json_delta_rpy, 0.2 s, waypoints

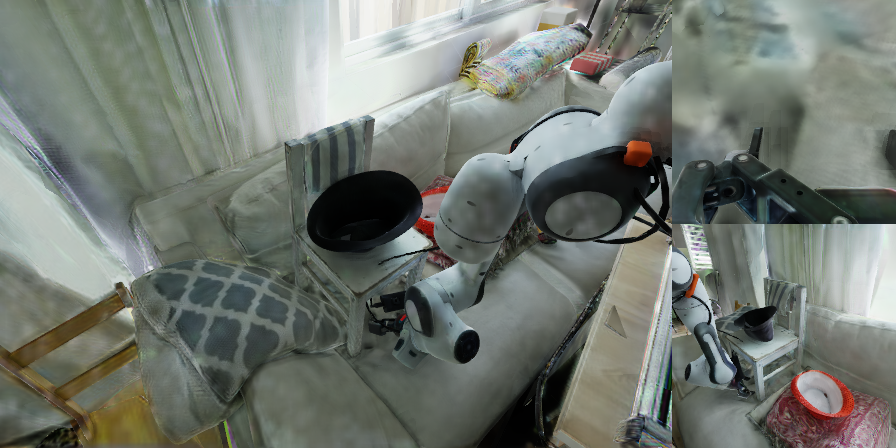R 550 144 5, 70 -18 -69, -46 -85 -25, 89. Camera 269 573 884, 52 -51 -69, -74 -67 -7

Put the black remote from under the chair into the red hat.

{"arm": {"position": {"x": 3.7, "y": 0.8, "z": -14.0}, "rotation": {"roll": 0.9, "pitch": 1.9, "yaw": 0.5}}}
